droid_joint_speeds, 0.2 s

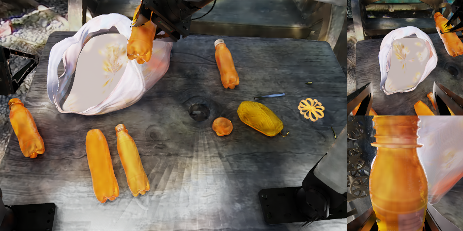R joints 35 103 86 -35 -23 52, 345 19 196, 24 65 -72, -5 -73 -68, 46. L joints -8 33 43 -42 16 -1, 220 231 249, 76 -39 -52, -36 -92 16, 77. Camera -83 -1 550, 51 -7 -86, -7 -100 3

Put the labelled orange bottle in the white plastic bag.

[0.62, 0.14, -0.16, 0.96, 0.46, 1.03, 0.64, -0.19, -0.27, -0.32, 0.22, -0.03, -0.11, 0.22]
